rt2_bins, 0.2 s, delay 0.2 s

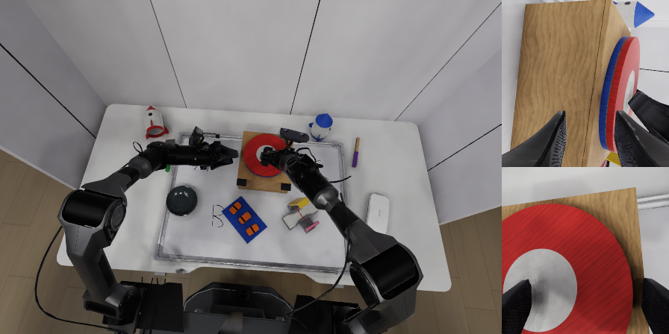R 433 -87 129, 55 17 -82, -3 -98 -22, 81. L 426 63 117, 27 -86 -42, 13 -40 91, 35. Camera 63 -20 876, 40 2 -92, 9 -100 1

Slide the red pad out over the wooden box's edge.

0 128 129 127 128 128 128 50 128 128 128 128 128 128 168
